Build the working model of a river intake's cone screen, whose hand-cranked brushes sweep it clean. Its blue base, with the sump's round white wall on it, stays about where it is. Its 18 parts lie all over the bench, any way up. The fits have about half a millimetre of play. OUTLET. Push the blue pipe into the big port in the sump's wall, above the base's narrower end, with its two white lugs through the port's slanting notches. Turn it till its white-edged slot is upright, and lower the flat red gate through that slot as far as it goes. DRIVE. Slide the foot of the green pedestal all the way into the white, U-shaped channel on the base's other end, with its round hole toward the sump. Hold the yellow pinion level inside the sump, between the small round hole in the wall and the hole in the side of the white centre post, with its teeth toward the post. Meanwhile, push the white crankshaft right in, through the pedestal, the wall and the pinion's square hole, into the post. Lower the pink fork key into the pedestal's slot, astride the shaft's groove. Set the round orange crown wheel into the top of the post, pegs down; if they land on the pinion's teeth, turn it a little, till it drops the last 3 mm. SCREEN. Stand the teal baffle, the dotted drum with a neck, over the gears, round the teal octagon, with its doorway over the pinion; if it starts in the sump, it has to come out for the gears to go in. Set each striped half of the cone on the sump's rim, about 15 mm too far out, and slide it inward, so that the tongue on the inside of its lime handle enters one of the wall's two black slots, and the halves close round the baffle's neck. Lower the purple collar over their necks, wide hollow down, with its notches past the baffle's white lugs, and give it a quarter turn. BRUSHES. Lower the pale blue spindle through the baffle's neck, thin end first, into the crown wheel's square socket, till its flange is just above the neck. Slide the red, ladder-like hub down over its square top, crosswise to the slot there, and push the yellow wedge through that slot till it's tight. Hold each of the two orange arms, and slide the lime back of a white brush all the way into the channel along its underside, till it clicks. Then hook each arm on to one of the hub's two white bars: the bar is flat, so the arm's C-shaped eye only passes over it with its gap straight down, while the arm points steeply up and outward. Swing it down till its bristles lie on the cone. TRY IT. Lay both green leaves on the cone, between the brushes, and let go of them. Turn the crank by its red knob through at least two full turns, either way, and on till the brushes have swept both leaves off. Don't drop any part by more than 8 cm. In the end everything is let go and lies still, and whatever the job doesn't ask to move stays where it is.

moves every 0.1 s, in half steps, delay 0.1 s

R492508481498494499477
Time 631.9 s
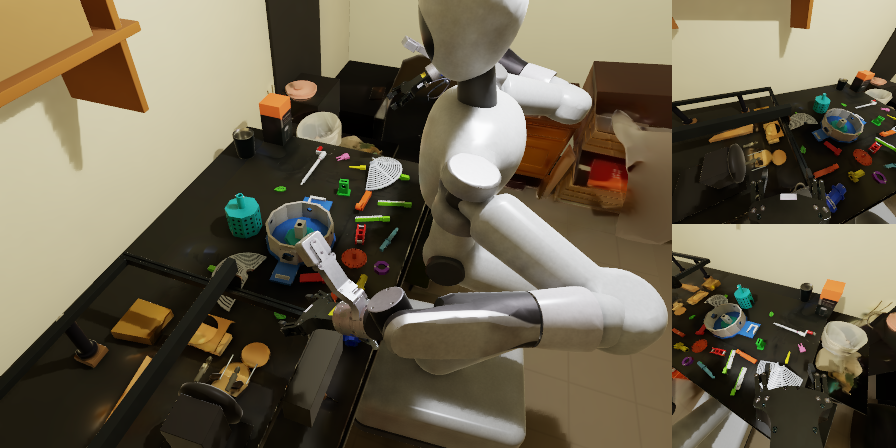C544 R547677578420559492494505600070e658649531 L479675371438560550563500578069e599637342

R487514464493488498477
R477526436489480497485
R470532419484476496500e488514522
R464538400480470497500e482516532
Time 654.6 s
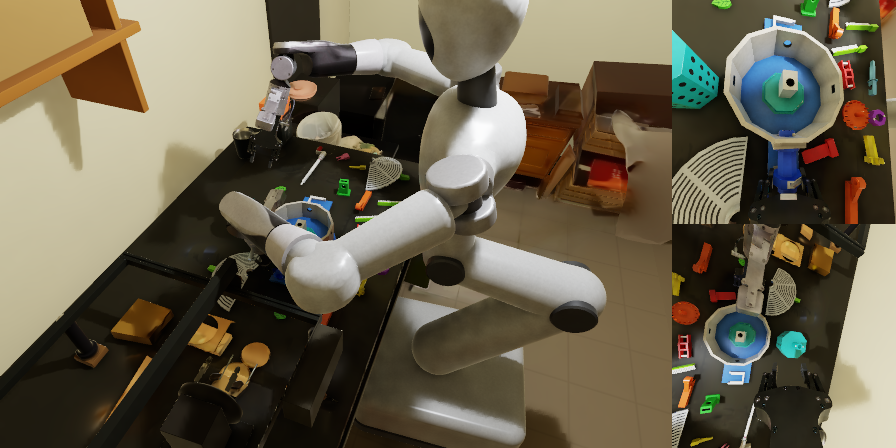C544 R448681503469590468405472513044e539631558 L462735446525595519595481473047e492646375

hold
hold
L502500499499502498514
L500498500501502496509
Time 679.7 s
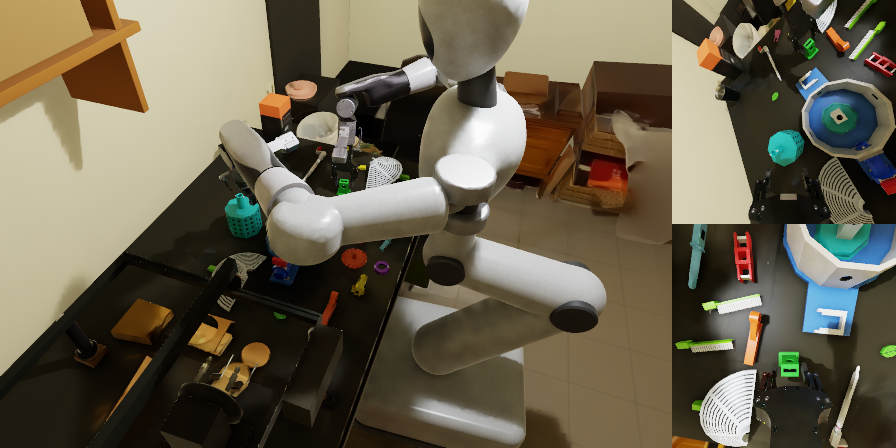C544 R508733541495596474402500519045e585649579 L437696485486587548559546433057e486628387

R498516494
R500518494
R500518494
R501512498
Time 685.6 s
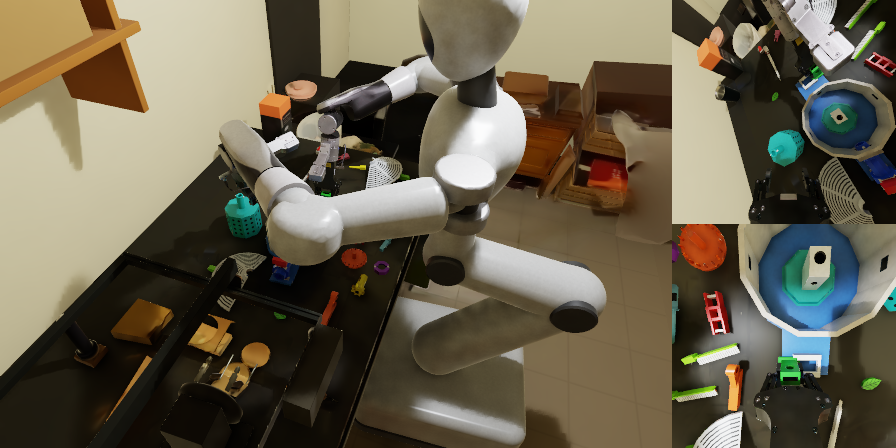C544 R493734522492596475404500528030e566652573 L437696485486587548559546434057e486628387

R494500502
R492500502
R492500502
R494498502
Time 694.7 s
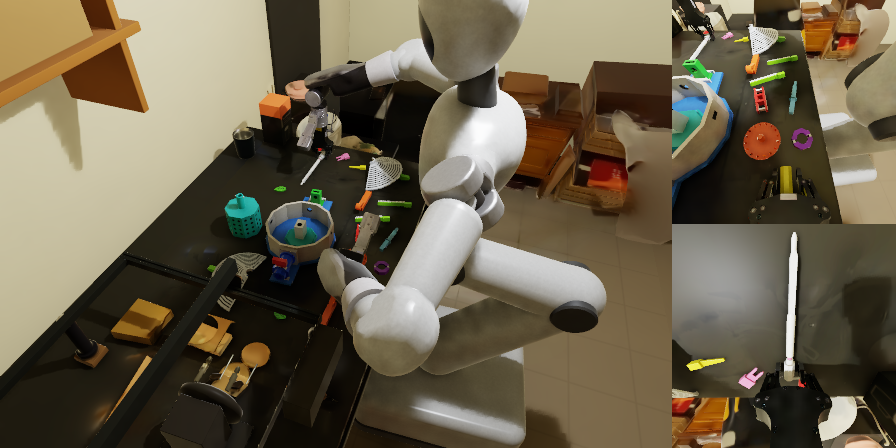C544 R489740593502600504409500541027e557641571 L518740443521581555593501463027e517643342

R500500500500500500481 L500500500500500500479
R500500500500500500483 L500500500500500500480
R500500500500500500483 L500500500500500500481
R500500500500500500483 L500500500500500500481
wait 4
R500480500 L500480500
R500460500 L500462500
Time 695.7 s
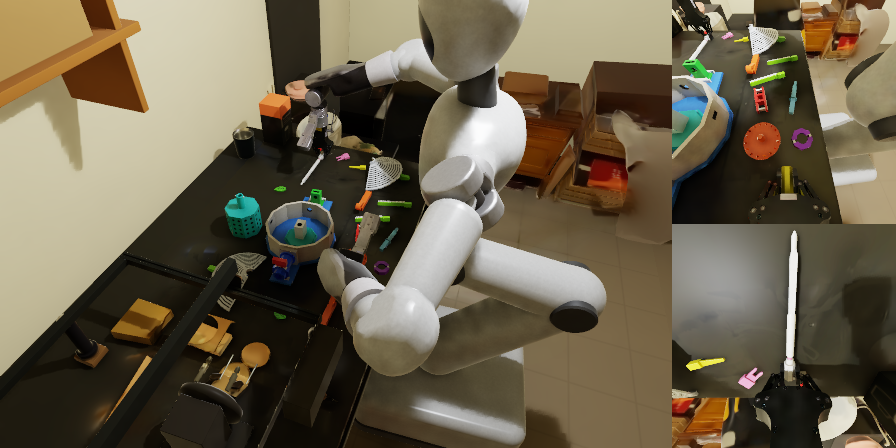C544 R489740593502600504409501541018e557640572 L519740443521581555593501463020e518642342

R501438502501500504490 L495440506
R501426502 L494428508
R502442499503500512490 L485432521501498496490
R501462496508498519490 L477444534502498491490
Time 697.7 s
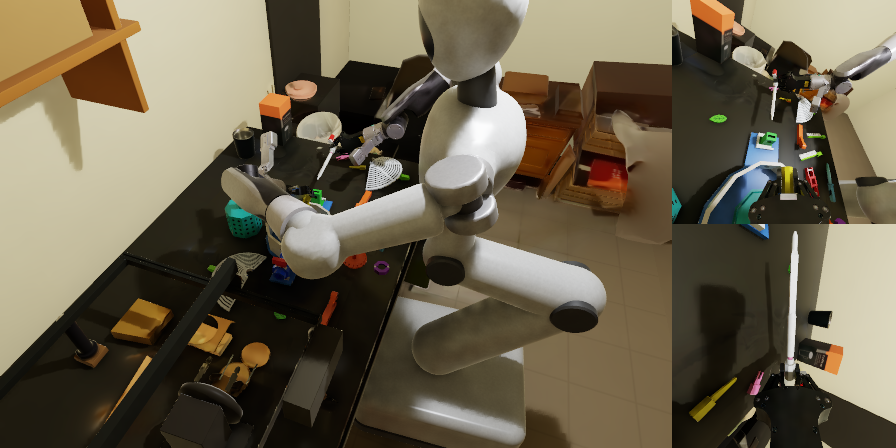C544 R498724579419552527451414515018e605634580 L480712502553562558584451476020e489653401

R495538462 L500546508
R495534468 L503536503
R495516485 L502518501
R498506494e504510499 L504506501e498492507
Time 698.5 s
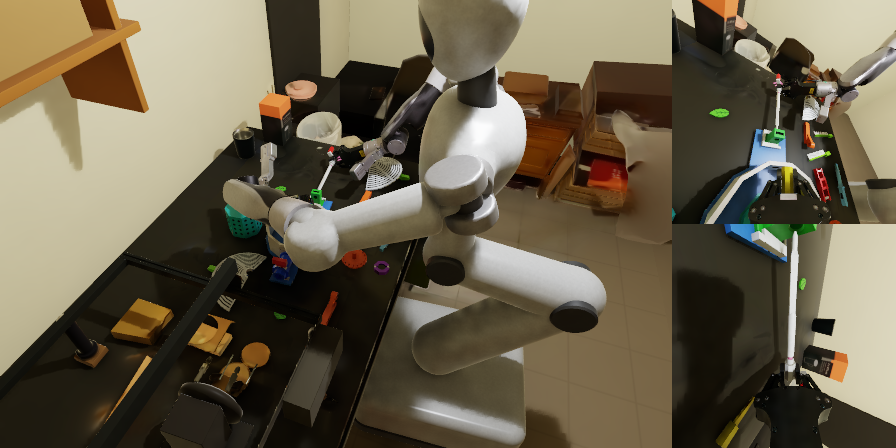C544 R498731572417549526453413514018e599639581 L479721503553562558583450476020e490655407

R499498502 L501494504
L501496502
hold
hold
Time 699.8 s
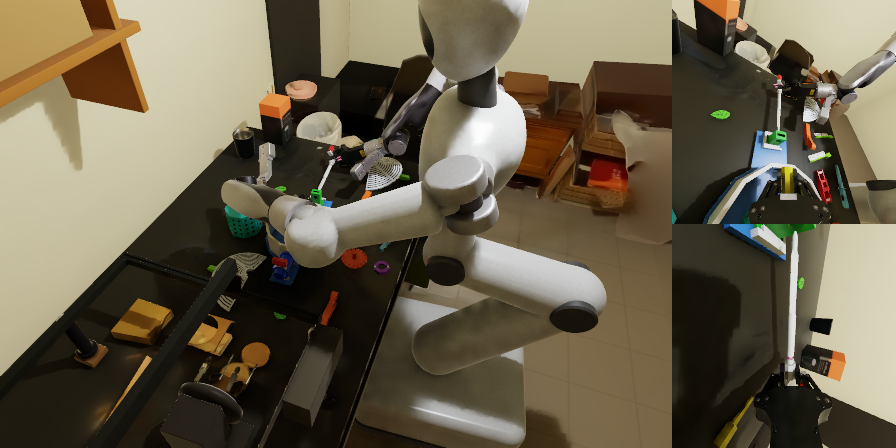C544 R497731572416547526454412513018e599640581 L479722504554561558583449476020e491655409

R499500490 L497510497
R499500490 L497510497
R499500490 L500508500
R498500492 L500510500
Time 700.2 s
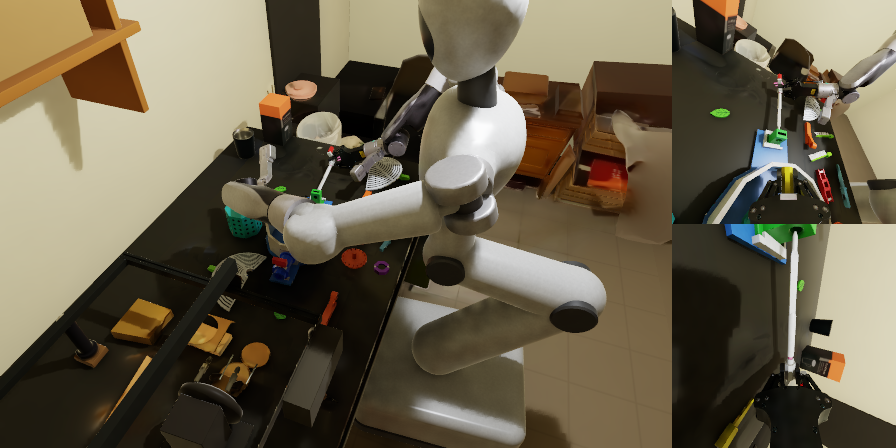C544 R497731571416547526454412513018e598640581 L479723504554561558583449476019e490654410

R497500490 L500510500
R497498490 L501510498
R497498490 L501510498
R498498492 L501510498e498494509
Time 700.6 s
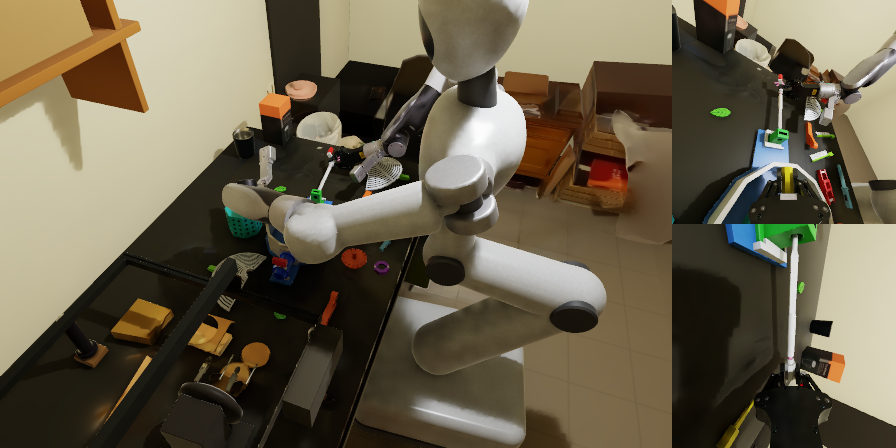C544 R497731570416548526454412513018e598640581 L478724504554561558583449476019e491654411

R497498490 L502510499e499494511
R497498490 L498510499
R497498490 L498508501
R497498490 L500510500
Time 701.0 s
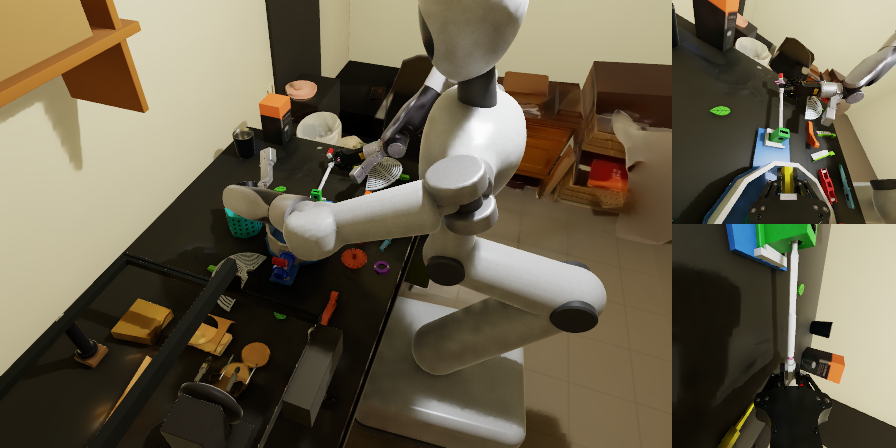C544 R497731569416548526454412513018e597641581 L478726504554561558583450476019e490654412

R497498490 L502510499
R495498491 L501508498
R495498491 L501508498
R497498490 L501510498
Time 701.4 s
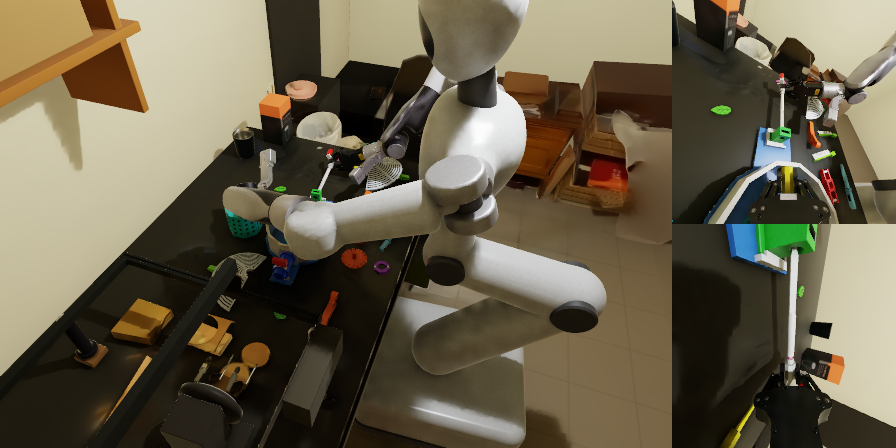C544 R496731568416548526454412513018e597641581 L478727504554561558583450476019e491654412

R497498490 L502512499
R497498490 L502512499
R497498490 L501512498
R497498490 L501510498e499494511
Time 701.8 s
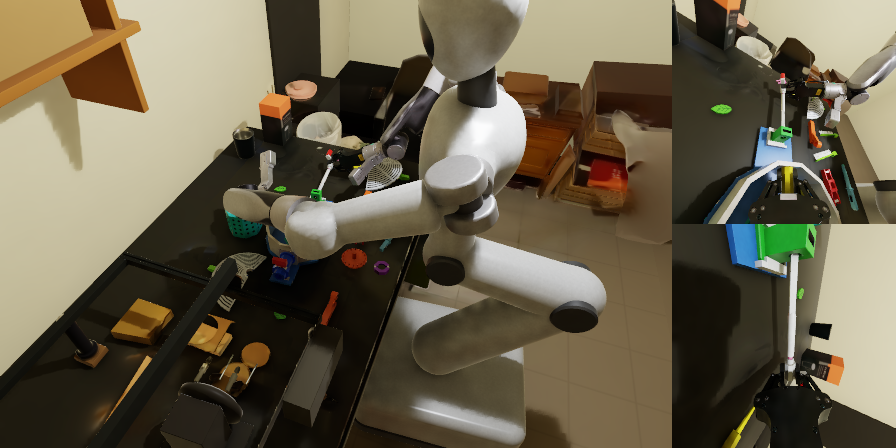C544 R496731566416547526454412513018e596642581 L478728504554561558583449476019e491655413

R497500490 L501510498e499494511
R497500490 L497510497
R497500490 L500508500
R499500490 L502510499
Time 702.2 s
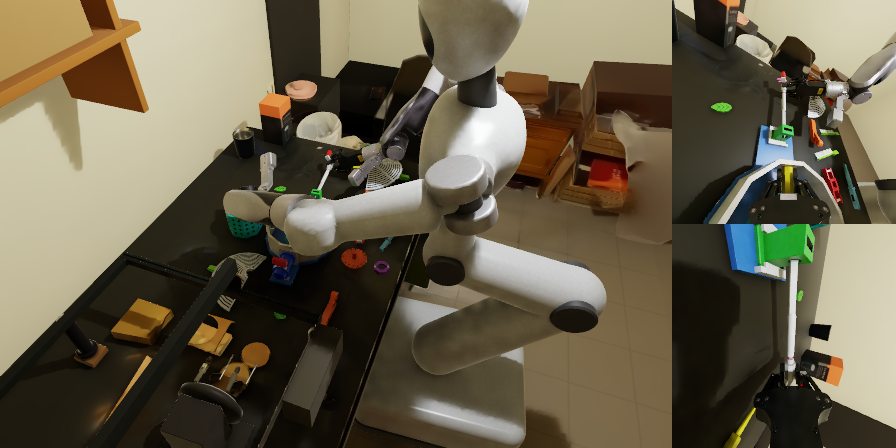C544 R495731565416547526454412513018e595642580 L478730504554561558583450476019e491654414

R499500490 L502510499
R498500492 L502510499
R497500490 L501506498
R497500490 L501504498
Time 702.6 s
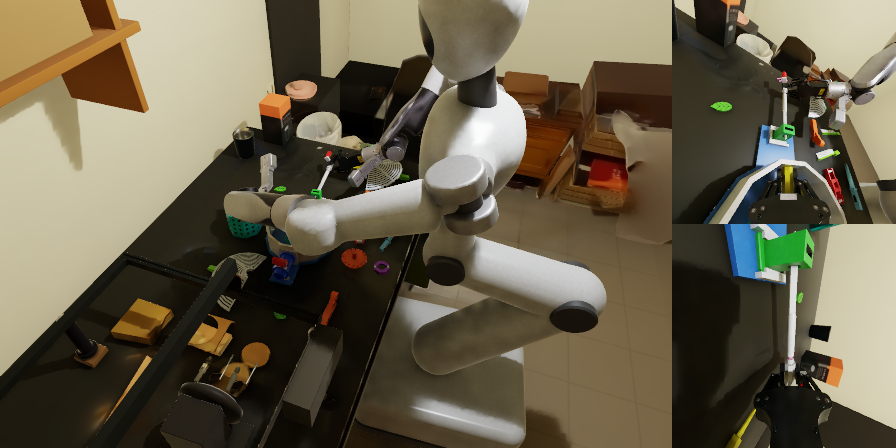C544 R495731564416547526454412513018e595643580 L478731504554561558583450476019e492655415

R499500490 L501504498
R499500490 L501504498
R499500490 L501504498
R498500492
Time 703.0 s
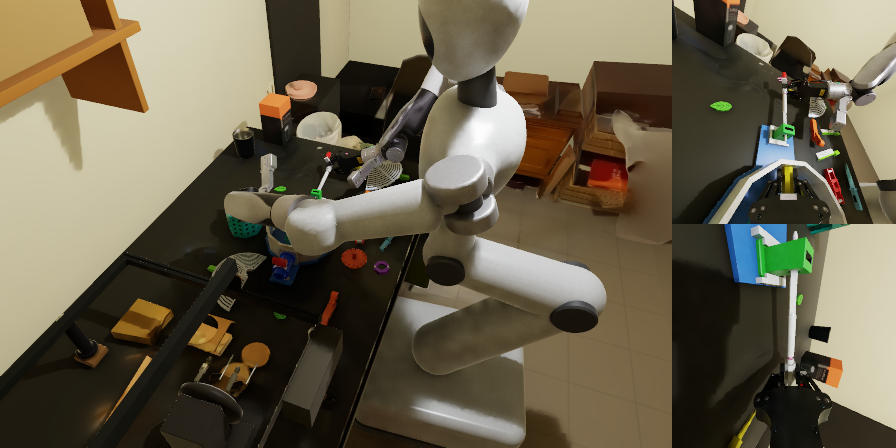C544 R495731563416547526454412513018e594643580 L479731504554561558583449476019e492655415

R498500494
Le500494506
Le498494507
L496498501
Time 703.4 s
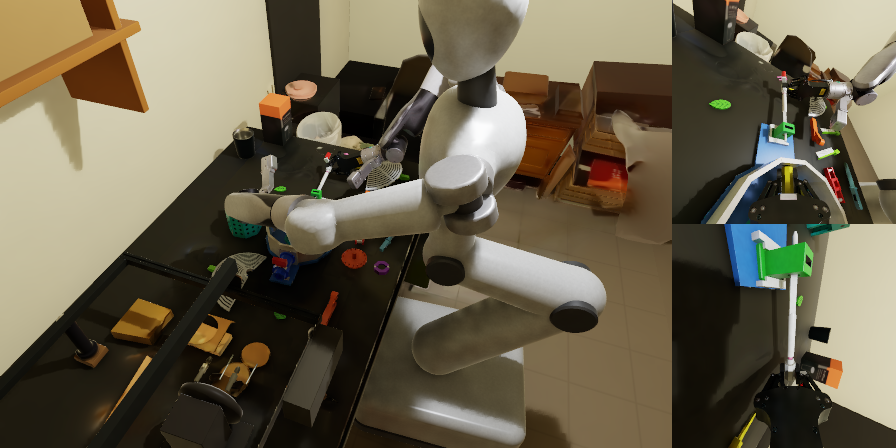C544 R494731562416547526454412513018e594643580 L479732503554561558583449476019e492655415

L499496504
hold
hold
hold
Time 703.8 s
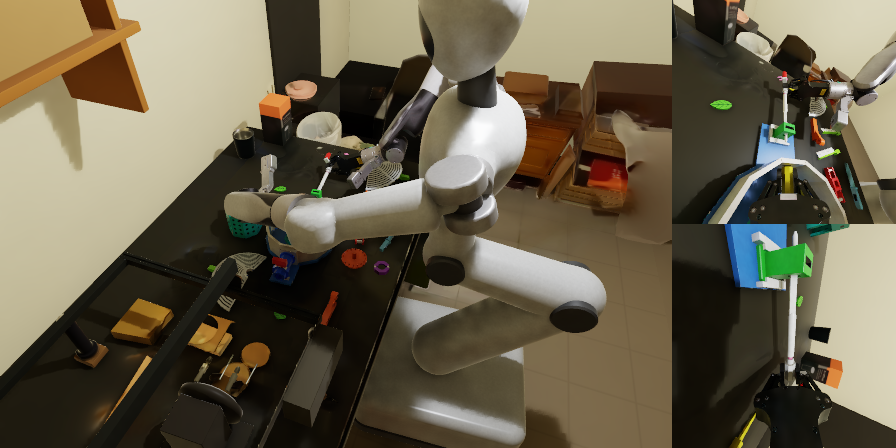C544 R494731562416547526455412513018e594643580 L479731504554561558583449476020e491654416

hold
R498500494 L500500500502500499508
R497500488
R495498485501500502490
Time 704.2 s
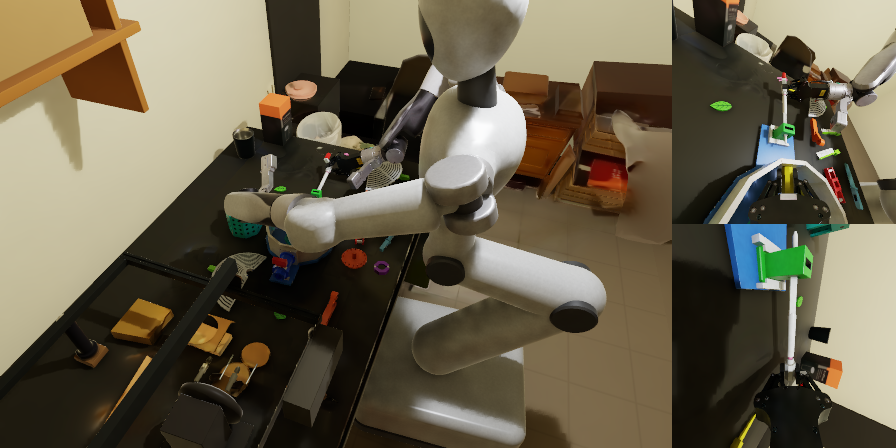C544 R494731561416547526455412513018e593644580 L478731504554561558583450475020e491654416

R495498483
R495502483
R495500485
R495500485
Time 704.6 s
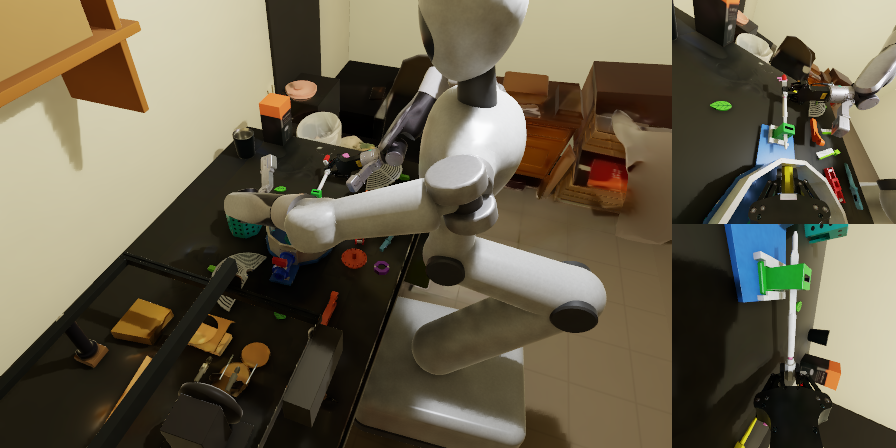C544 R493731558415546526455411513018e591645580 L479731504554561558583450476020e491654416

R495500485
R495500483
R494500481
R494500481
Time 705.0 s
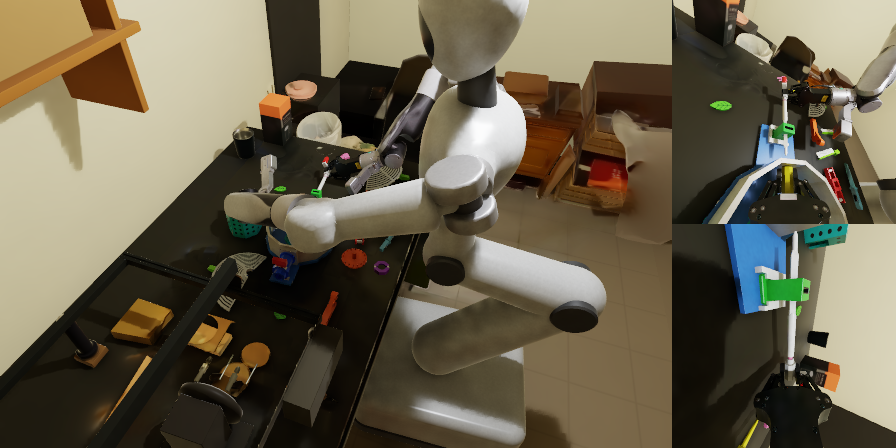C544 R493731555415546527455411513018e589647580 L479731504554561558583449475020e492654416

R494500481
R494500481
R494500479
R494500481 Le498492507
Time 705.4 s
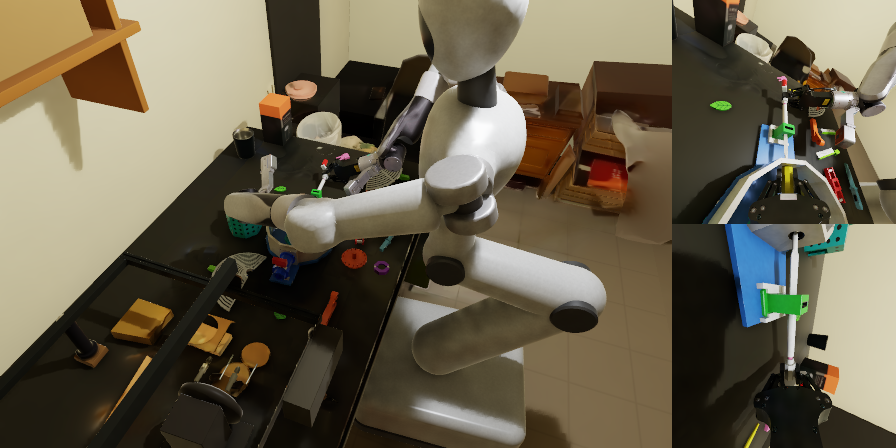C544 R492731551415546527455411513018e587649579 L479731504554561558583449475020e491654416

R492500481 Le498492507
R494500481
R494500481
R494500481
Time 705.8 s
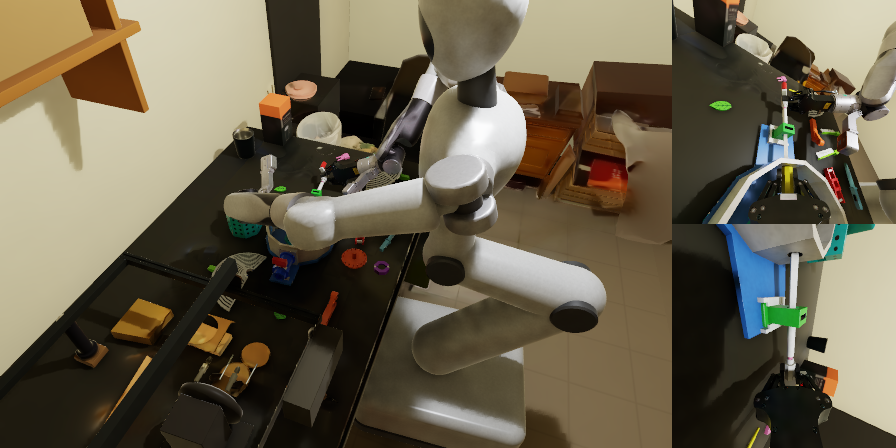C544 R490731548415546527455411513018e585650578 L479731504554560558583449475020e491654416

R494500479
R494500481
R494500479
R494500479e496518493
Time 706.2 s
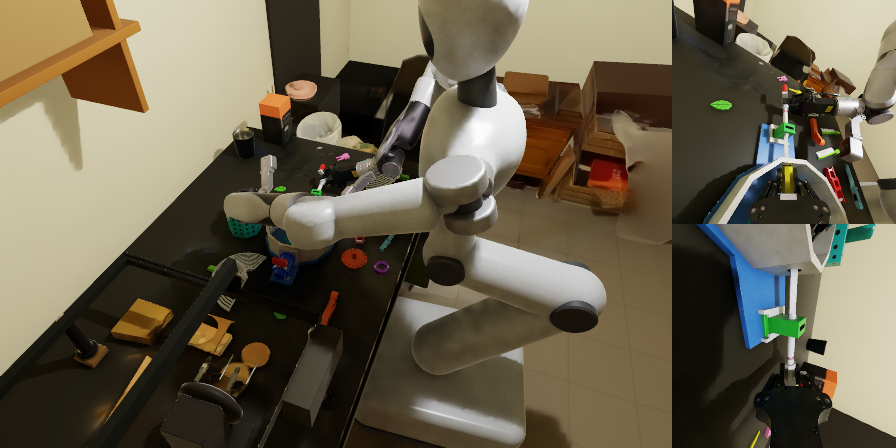C544 R489731544415546527455411512018e583653577 L478731503554561558583450476020e491653416

R494500479e496518493
R496500480
R494500479
R494500479
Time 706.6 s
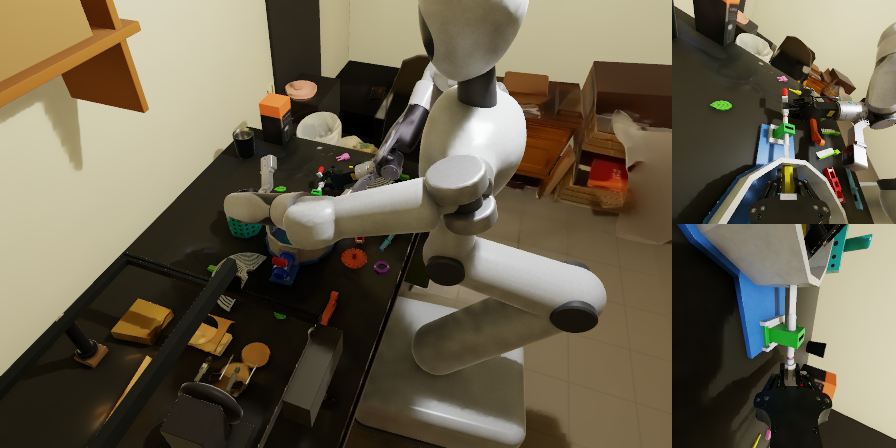C544 R488731541416546527455411512018e582655576 L479731504554561558583449476020e491653416

R494500481
R496500487
R497500488
R494500487
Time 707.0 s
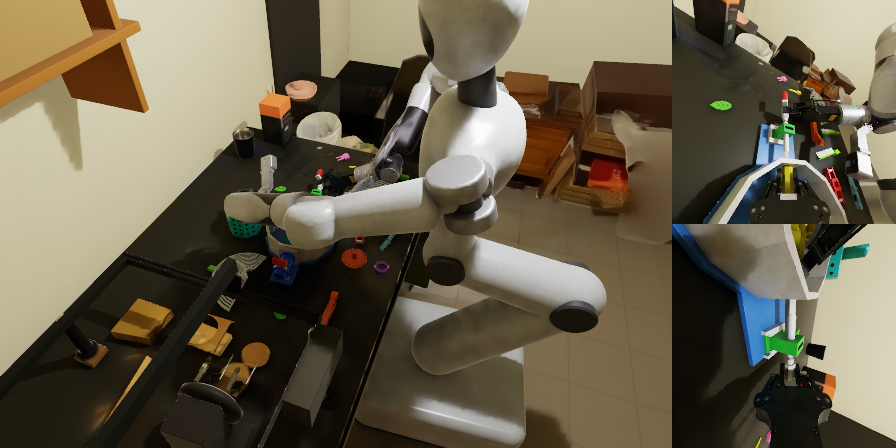C544 R487731537415546527455411513018e580657575 L479731504554561558583449475020e491653416

R494500487
R495500489
R495500491
R495500491
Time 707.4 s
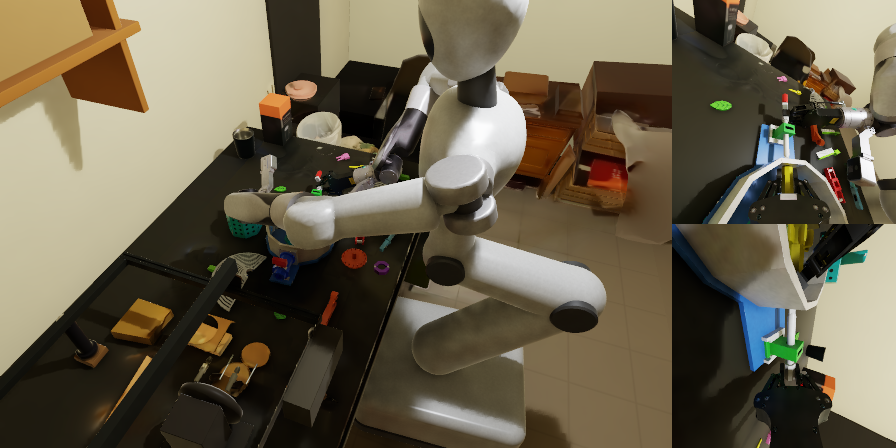C544 R487731535415546526455411513018e579659574 L479731504554561558583449475020e491653416

R497500490
R497500490
R496500493
R496500493
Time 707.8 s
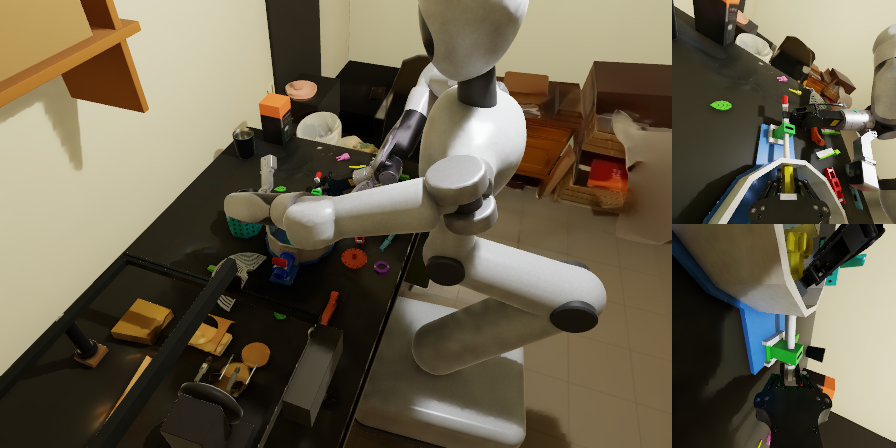C544 R486731534415546527455411513018e578660574 L479731504554561558583449475020e491653416

R496500493
R497500490e484500496 Le498492507
R497500490e482498497 Le498492507
R495500489
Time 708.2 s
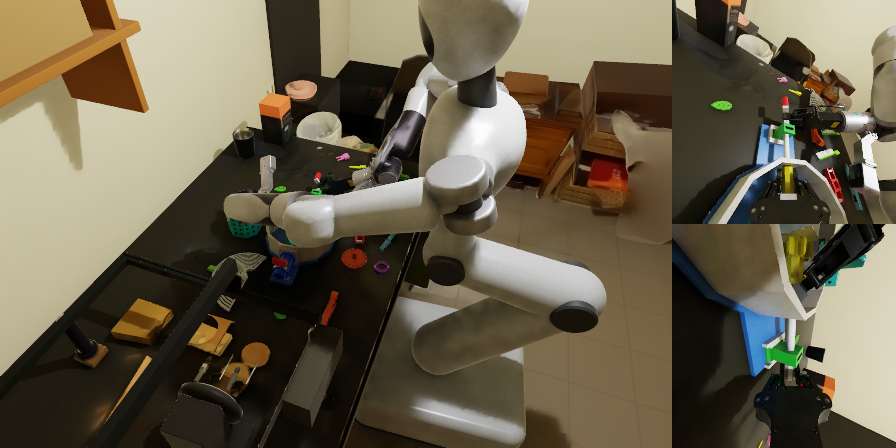C544 R486731533416546527455411513018e576660573 L478731504554560559583449476020e491653416

R495500491
R498500494
R498500494
R496500493
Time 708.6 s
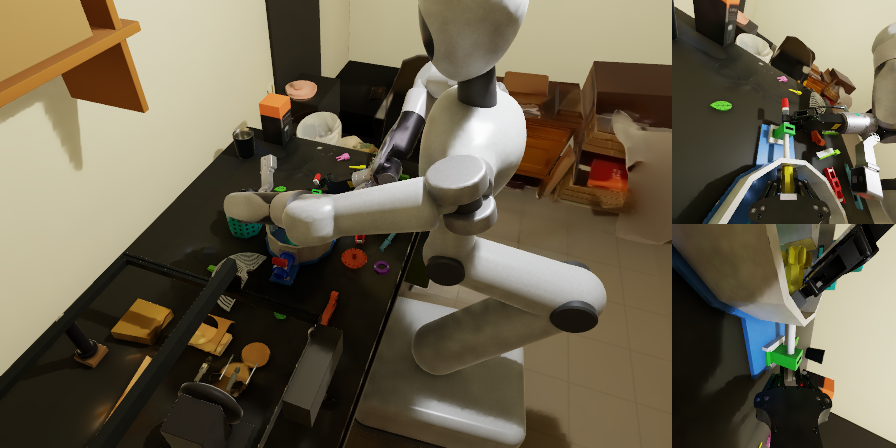C544 R486731531415546527455411512018e575660573 L478731504554561558583450475020e491652417

R495500491
R497500490
R497500490
R498500492
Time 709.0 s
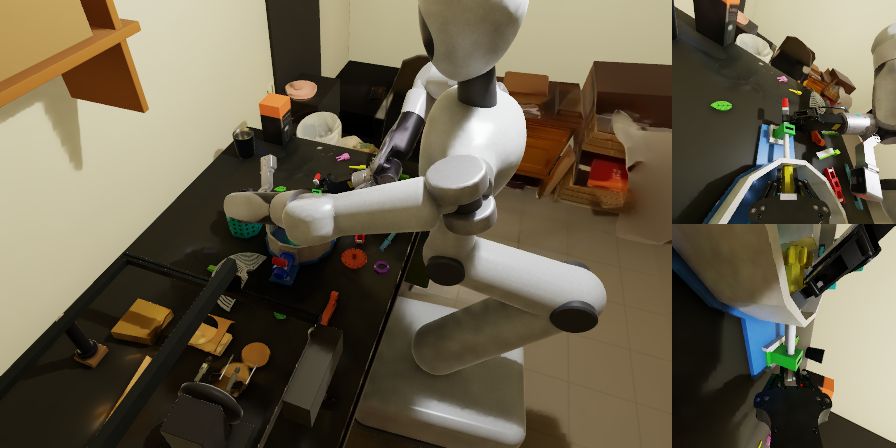C544 R486731531416546527455411512018e575660572 L478731504554561558583450476020e491652417

R498500492
R497500490
R497500490
R498500492
R498500492
R498500494501500502514 L500500500500500500514
R499500496500500500513 L500500500500500500511
R500502500500500500510 L501498502502500499507
R500500506
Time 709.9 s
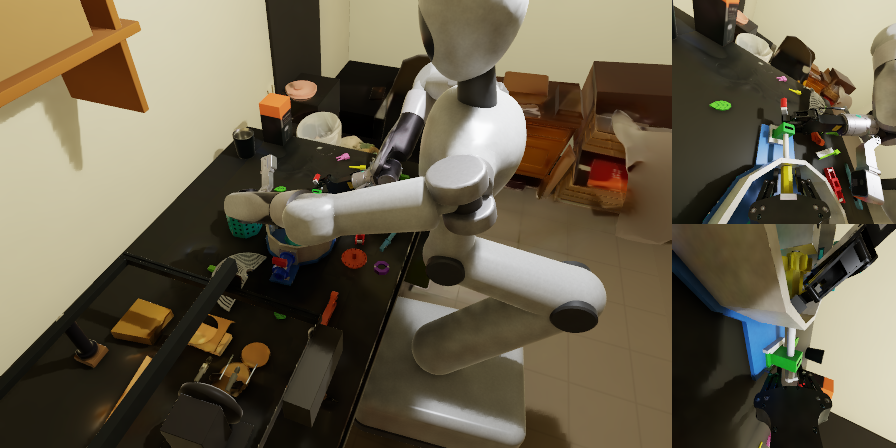C544 R485731530415546527456411512028e574661572 L479731504554561558583449475031e491652417

R502502506
R501502504
R501502504
R499500504
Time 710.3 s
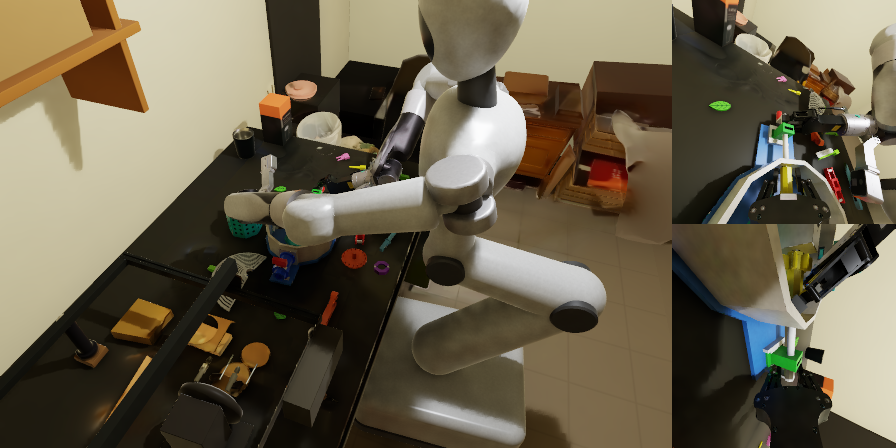C544 R486731531415546527456411512029e574661572 L479731504555560558583449475031e491652417

R499500504
hold
hold
hold
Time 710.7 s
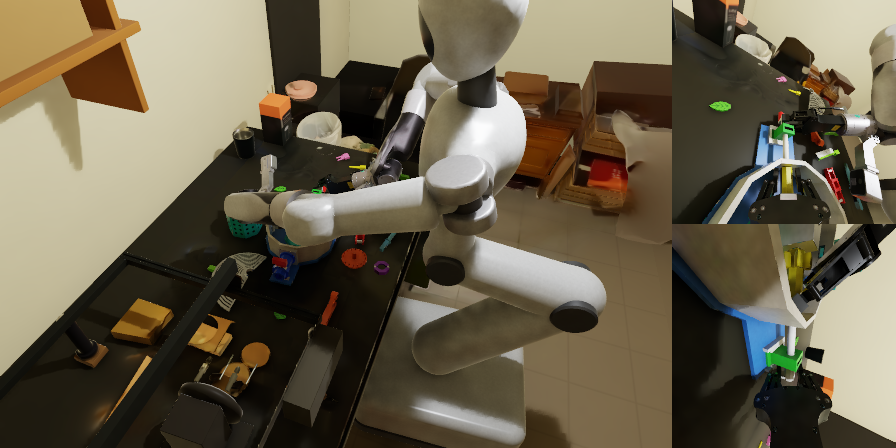C544 R486731531416546528456411512029e575661572 L479731504554560558583449475031e491652417

hold
R517492495500500500505 L491492490
R535482490500500500505 L482482482
R552474485497500497500 L468470470
R560470484497502497500 L464464463
R549478504491508492500 L465466452495498506500
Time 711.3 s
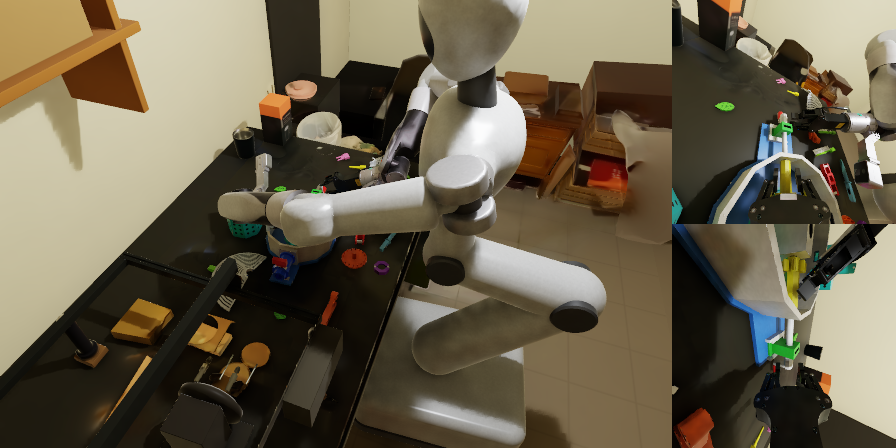C544 R491728530416546528455411512034e578660573 L476728501555559559582449474031e490650415

R540490522487512485500 L471468446493498511500
R521492548482520480500 L479472437491496517500
R511498564479524477500 L486478433489494520500
R501496579477526478500 L497476426488496522500
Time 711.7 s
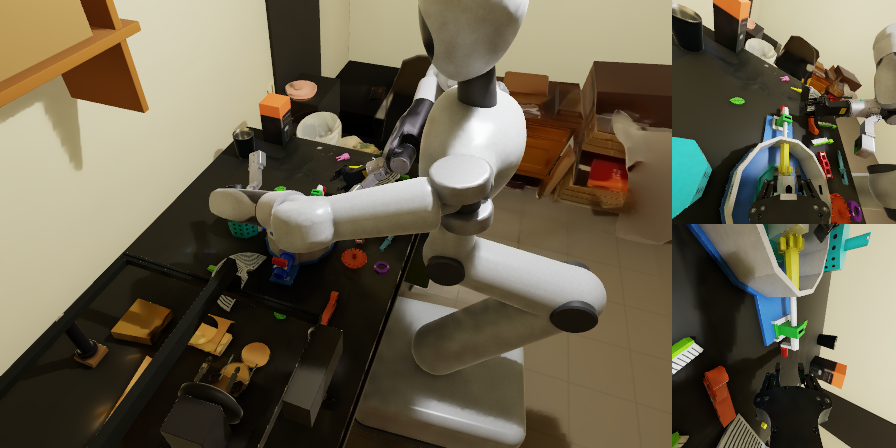C544 R501726535426560531446420528034e585653577 L471721490548566558587455479031e486641400

R498498586473530473500 L501476425485496525500
R496494591476530474500 L507466425483496526500
R491490588477528478500 L511456424480496525500e521454410
R496496585477528478500 L514458429481498520500e523466424
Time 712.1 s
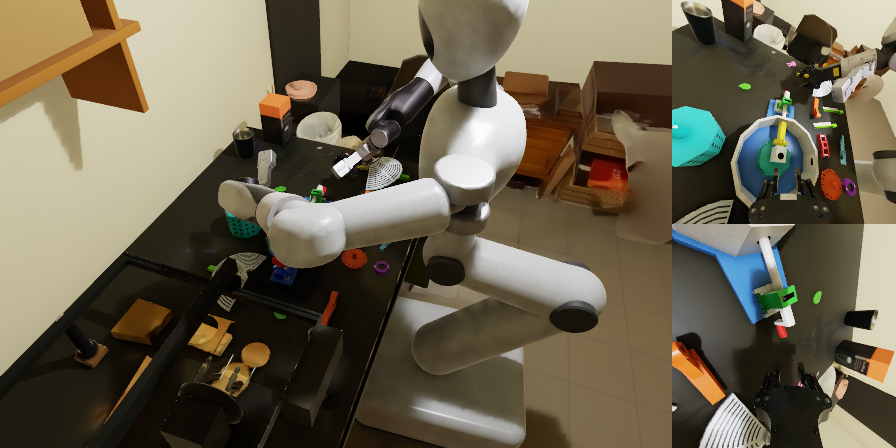C544 R502728551448580529439441553034e589643580 L472715475534580550594468488031e487629382

R495494581479528477500 L518466440484500517500
R496496576479526477500 L518494442485500519500
R495496575479526479500 L517516439485498521500
R497500574481524478500 L518524449488498514500
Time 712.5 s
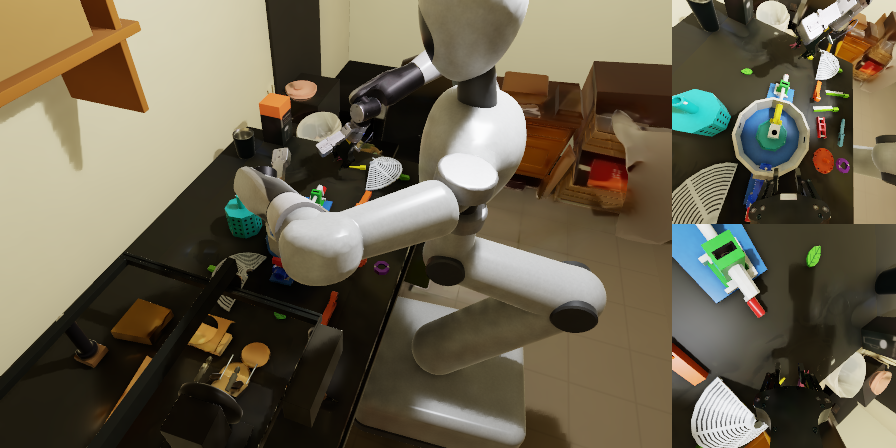C544 R503729567470593521442464573034e590638581 L475712462522589541598480492031e492624370

R498502570481524478500 L514520462493498511500
R497500568479524479500 L504512480496500507500
R497500566479522479500 L501506489
R496500557484520482500 L499504496
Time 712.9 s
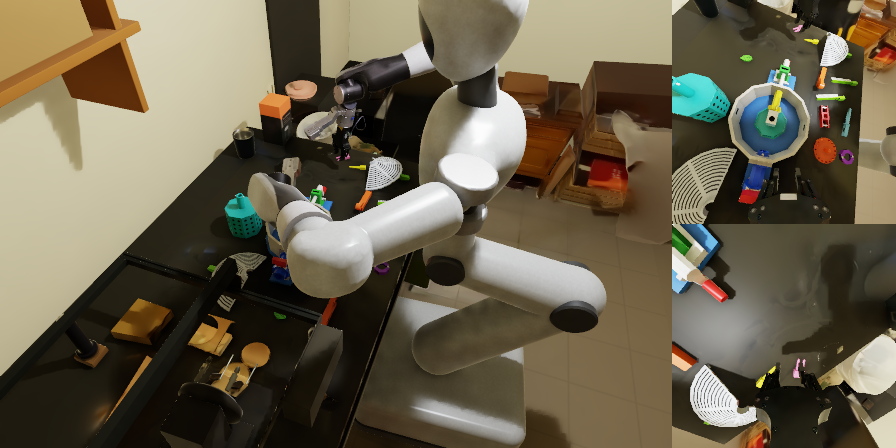C544 R504730580489599509452487587034e585636581 L478715457516592537599485494031e494624365

R496502549487516485500 L497502497
R495502533490510488500 L497502497
R496500522496508493500 L499502496
R497500509
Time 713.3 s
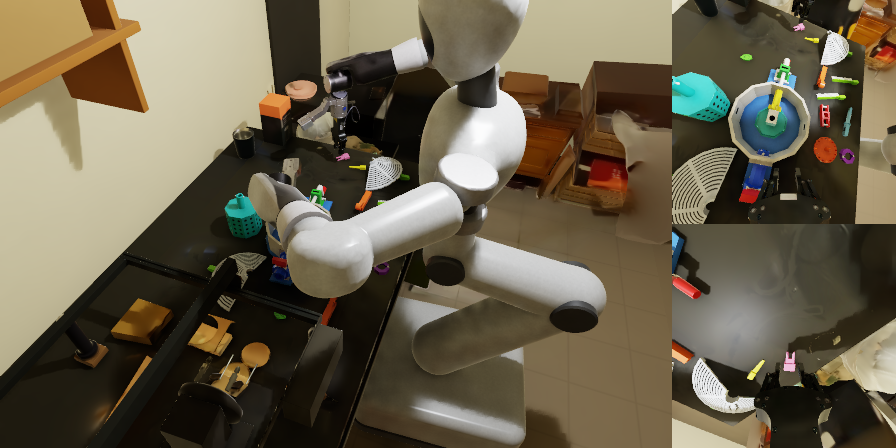C544 R504730589500600501461499592034e577635580 L478715456516592536599486494031e494624365

hold
hold
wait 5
R500508500499502498500
R500516500501502496500
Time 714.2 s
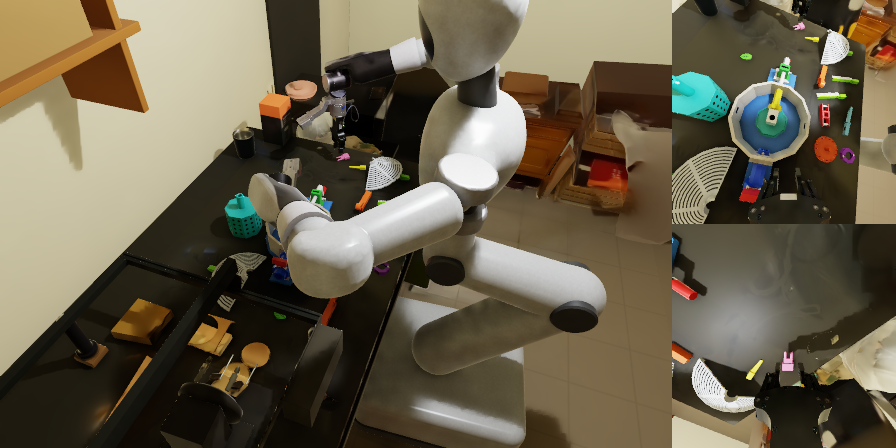C544 R504730590501600501462500592034e576635579 L478715456516592536599486494031e495624365

R501520498503502495500
R501522498503504495500
R502522499503504495500
R500520500
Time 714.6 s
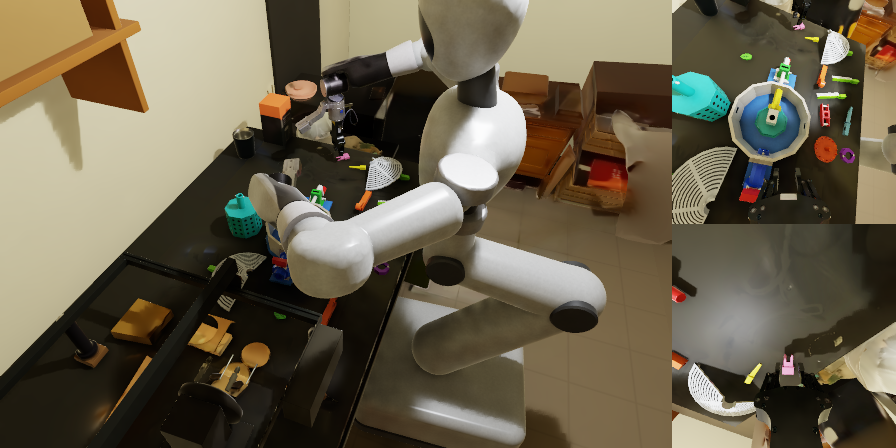C544 R504734590504600502464499593034e573636579 L478715456516592536599486494031e495624365

R499518498
R502518499
R502520499
R500520500
